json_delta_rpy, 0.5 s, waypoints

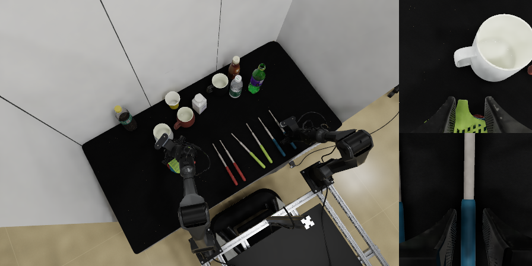R 227 -307 14, 32 1 -95, 1 -100 0, 25. L 426 244 131, 47 20 -86, 44 -90 3, 28. Camera 85 254 1362, 26 -13 -96, -49 -87 -1

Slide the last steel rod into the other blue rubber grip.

{"right": {"position": {"x": 0.3, "y": -0.1, "z": 0.0}, "rotation": {"roll": -0.2, "pitch": 0.6, "yaw": 0.1}, "grip": 0.27}, "left": {"position": {"x": 2.1, "y": 4.2, "z": -2.9}, "rotation": {"roll": 1.0, "pitch": 0.5, "yaw": -0.3}, "grip": 0.27}}
